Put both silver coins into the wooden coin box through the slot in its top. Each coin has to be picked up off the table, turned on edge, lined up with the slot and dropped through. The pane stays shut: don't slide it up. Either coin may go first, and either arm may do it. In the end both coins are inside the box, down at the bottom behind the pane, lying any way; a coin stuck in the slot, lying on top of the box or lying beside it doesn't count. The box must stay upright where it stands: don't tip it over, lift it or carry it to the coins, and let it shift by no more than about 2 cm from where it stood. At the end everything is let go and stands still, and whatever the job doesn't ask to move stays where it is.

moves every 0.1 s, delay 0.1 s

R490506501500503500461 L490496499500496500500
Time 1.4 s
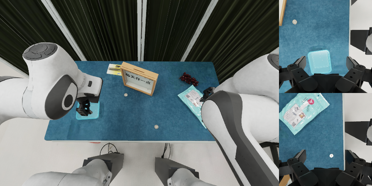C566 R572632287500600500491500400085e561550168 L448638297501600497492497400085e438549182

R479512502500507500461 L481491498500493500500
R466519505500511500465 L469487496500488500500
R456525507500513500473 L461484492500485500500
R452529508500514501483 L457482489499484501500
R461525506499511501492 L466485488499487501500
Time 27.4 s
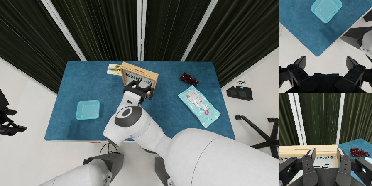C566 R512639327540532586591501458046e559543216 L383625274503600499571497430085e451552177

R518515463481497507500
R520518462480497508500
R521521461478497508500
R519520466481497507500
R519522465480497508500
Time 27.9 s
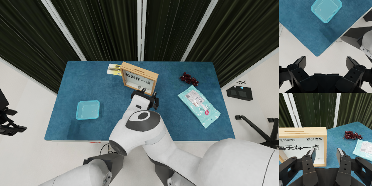C566 R517646314535554576591500458046e575543212 L383625274503600499571497430085e451552177

R518525463479497509500
R515522467481497508500e539508485
R515525466480497508500e538509486
R516528465479497509500
R513525470482497508500
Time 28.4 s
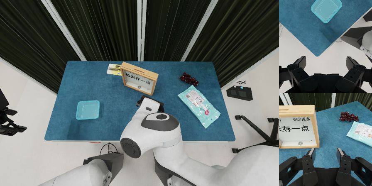C566 R522654303530573562590499457046e586544208 L383625274503600499571497430085e451552177

R513528470481497509500
R512531469480497510500
R510527473482497509500
R510531473481497509500
R509534472480496510500
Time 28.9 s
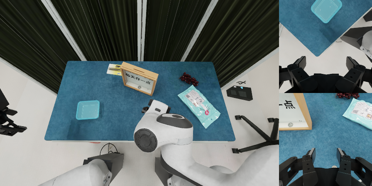C566 R527665294523587545590499457046e593547208 L383625274503600499571497430085e451552177

R507530476483496509500
R507534477482497510500
R505537477481497511500
R503533480483497509500
R502537483482497509500
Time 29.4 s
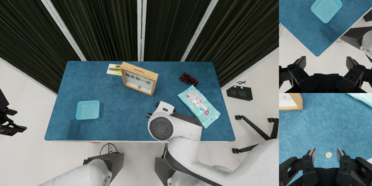C566 R531677286512596524591500458046e596548211 L383625274503600499571497430085e451552177

R500539486483497508500
R500538489484497507500
R501535494488497505500
R501530499491497503500
R501525503494497502500
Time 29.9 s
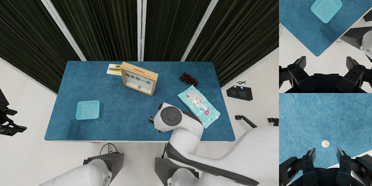C566 R531689280501600504591501458046e592548219 L383625274503600499571497430085e451552177

R501520505496497501500
R502515506498497500500
R502513506
R501512506
R501512506
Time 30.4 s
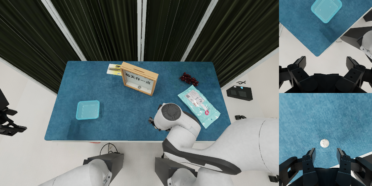C566 R531694279499600499591500458046e584547225 L383625274503600499571497430085e451552177

R502511506502497500500
R502510506502497499500
R503507506502497499500
R502505506502497499500
R502502506502498500500
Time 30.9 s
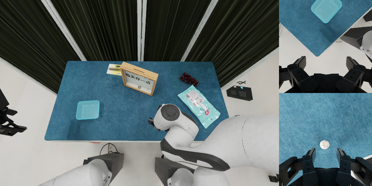C566 R531698279500600498591499458046e579546227 L383625274503600499571497430085e451552177

R502501506e495500501
R501500505
R501500505
R500500504501497500500
R501501503
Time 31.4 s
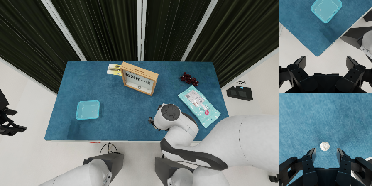C566 R531698280499600499591500459046e577546228 L383625274503600499571497430085e451552177

R501501501
R501500501
R500500500
hold
hold
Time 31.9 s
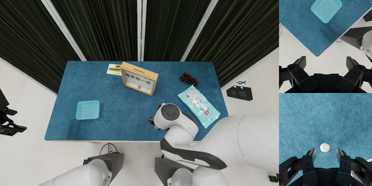C566 R531698281500600500592500460046e576546229 L383625274503600499571497430085e451552177

hold
R499506501
R499511503
R499510503
R499510503
R499510502
R500510501
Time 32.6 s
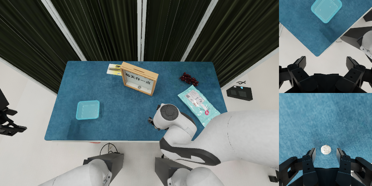C566 R531701282500600500592500461046e573547232 L383625274503600499571497430085e451552177

R500510500
R499509498
R497509497
R496508495499503502500
R495508495498503502500
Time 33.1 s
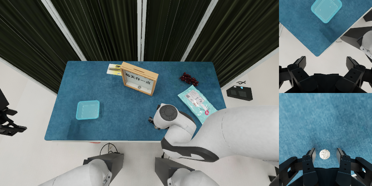C566 R532703283502600502593499462046e571548235 L383625274503600499571497430085e451552177

R495508494498503502500e516508515
R495508494498503502500e516509515
R495508494497503502500
R496508495497503502500
R497508495497503502500
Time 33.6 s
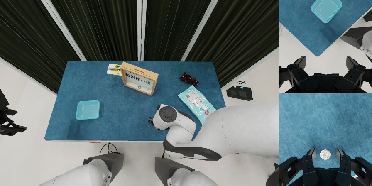C566 R532704283501600503593500462046e572548236 L383625274503600499571497430085e451552177

R497508495497503501500
R496507495497503501500
R496506495497503501500
R496506495497502501500
R497506495497502501500
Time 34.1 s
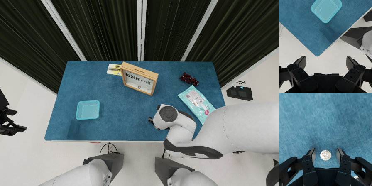C566 R531705283500600502592501462046e574549238 L383625274503600499571497430085e451552177

R498506495497502501500
R499505496
R499503498
hold
R500500500
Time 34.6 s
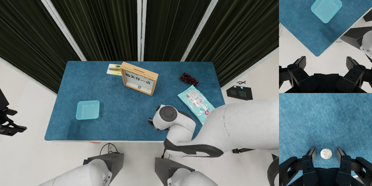C566 R531706282499600500592501460046e576550239 L383625274503600499571497430085e451552177

hold
R500499500
R500498499
R500497499
R501496499
R501496499
R501497499
R502498498
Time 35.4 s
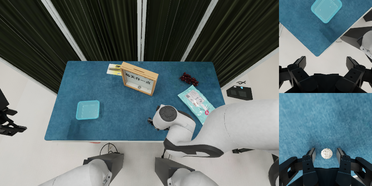C566 R531706282499600500592501460046e576550239 L383625274503600499571497430085e451552177

R502499498
R502499498
R502499498
R502499498
R502499498
R502499498
R502499498
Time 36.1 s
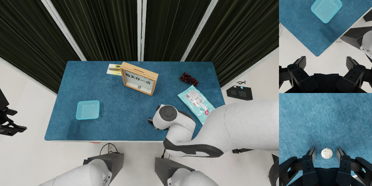C566 R530705282499600500591501459046e576550239 L383625274503600499571497430085e451552177

R502500498
R502500499
hold
hold
hold
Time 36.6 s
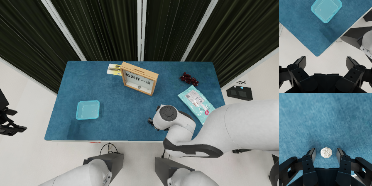C566 R531705281499600499592501460046e576550239 L383625274503600499571497430085e451552177

hold
hold
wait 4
R500498499
R499497499
R499497500501500500494
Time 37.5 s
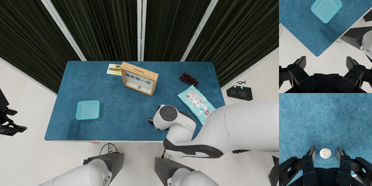C566 R531705281500600500592500460046e575550238 L383625274503600499571497430085e451552177

R499497500501500500494
R499498500501500501490
R498498500500500501493
R497499500500500501490
R497499500500500501494
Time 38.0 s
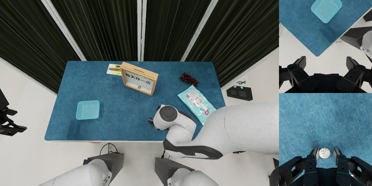C566 R532705281500600500592500460032e575549237 L383625274503600499571497430085e451552177

R498500500500500501469
R498500500500500501473
R499500500500500501476
R500501499500500501485
R500501499500500501494
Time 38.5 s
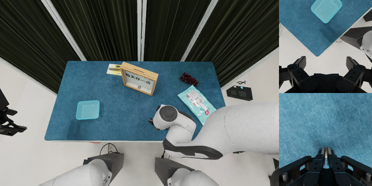C566 R531705282500600500592500460002e575549237 L383625274503600499571497430085e451552177

hold
hold
hold
hold
hold
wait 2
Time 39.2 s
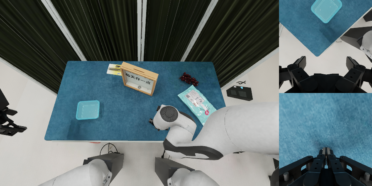C566 R531705281499600500592501460002e575549237 L383625274503600499571497430085e451552177

hold
hold
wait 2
R500499500
R499497500
R499497500500500499540
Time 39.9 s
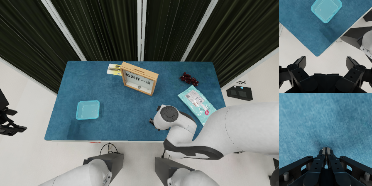C566 R531705281499600501592501461002e575549237 L383625274503600499571497430085e451552177

R499496500500501499540
R500497500499501499539
R500497500499501499531
R501497499499501499522
R501498499499501499514
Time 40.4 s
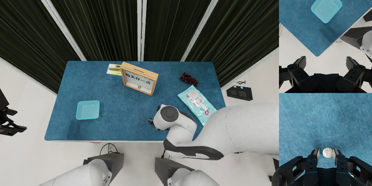C566 R531704282498600501592502461039e575549237 L383625274503600499571497430085e451552177

R501498499499501499505
R502499500
hold
hold
hold
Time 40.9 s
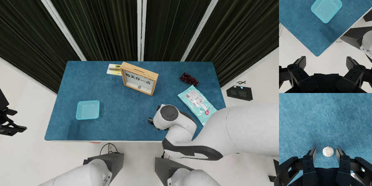C566 R531704281499600500592501460044e575549236 L383625274503600499571497430085e451552177

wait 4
R501501500
R503502500
R503504500500500499500
R504505500
R503505501
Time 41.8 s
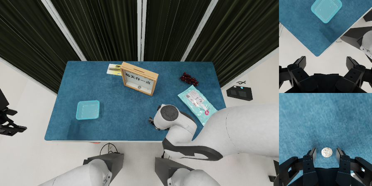C566 R532704281500600499591500460044e575549236 L383625274503600499571497430085e451552177

R501505501
R499504501
R498504502
R497503502
R496503503
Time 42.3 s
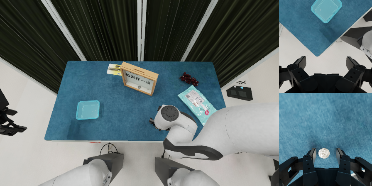C566 R533705281501600499592499461044e575549237 L383625274503600499571497430085e451552177

R496502503e508505508
R496502503
R496502503
R496503502
R497503501
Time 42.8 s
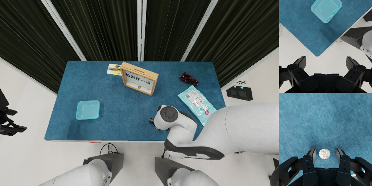C566 R533705282501600501592500460044e575549238 L383625274503600499571497430085e451552177

R497502500
R498501500
hold
hold
hold
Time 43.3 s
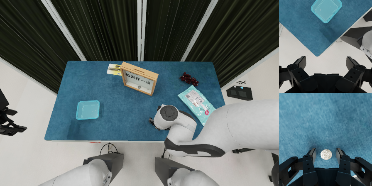C566 R532706282500600500592500460044e577550239 L383625274503600499571497430085e451552177

hold
R500499500
R500498500
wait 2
R500498500500500500489
R500498500500500500489
R500500500
R500500500500500500508
R500500500500500500508
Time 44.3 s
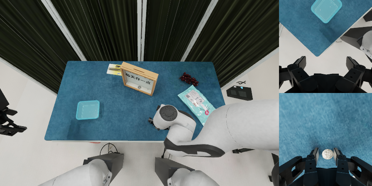C566 R531705282500600500592500460036e577550239 L383625274503600499571497430085e451552177

R500500500500500500506
hold
R503499499
R505499498
R505499498
R505499498
R505499498500500500491
R505499498500500500491
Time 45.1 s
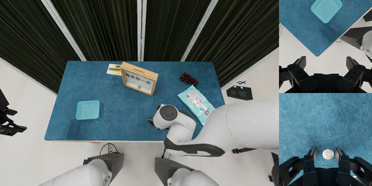C566 R531706282499600500592501460039e577550239 L383625274503600499571497430085e451552177

R505499498500500500488
R504498497500500500494
R503498497500499500469
R500500500
R500500500500500500504
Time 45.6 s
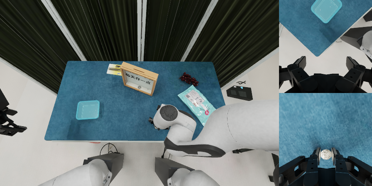C566 R531705282500600500592501460024e577550239 L383625274503600499571497430085e451552177

hold
hold
hold
R501501498
R502501496
R502501497
